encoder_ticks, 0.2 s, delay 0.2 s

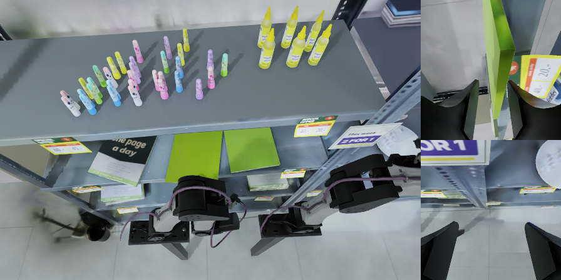R joints -92 93 88 -87 -56 -95, 109 -512 223, 83 -1 -56, 1 -100 3, 87. L joints -88 117 15 37 -82 25, 175 83 18, 99 -3 -13, -13 1 -99, 37. Camera -171 49 931, 50 -1 -87, -5 -100 -1
998,3106,3044,1057,1414,967,87,1046,3380,2218,2465,1113,2337,37

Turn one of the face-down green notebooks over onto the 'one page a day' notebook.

998,3106,3044,1057,1414,967,87,1051,3392,2223,2466,1155,2331,38
